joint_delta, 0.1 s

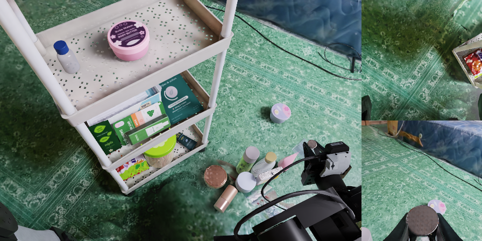R joints -69 74 13 32 -71 -35, 232 -386 309, 98 8 -16, 10 -99 12, 22. L joints 41 90 110 -89 18 36, 269 395 489, 46 -1 -89, 2 -100 2, 98. Camera -35 -34 945, 49 -2 -87, -4 -100 0

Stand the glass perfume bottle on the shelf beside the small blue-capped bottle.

R575325549405474580495 L500500500500500500501
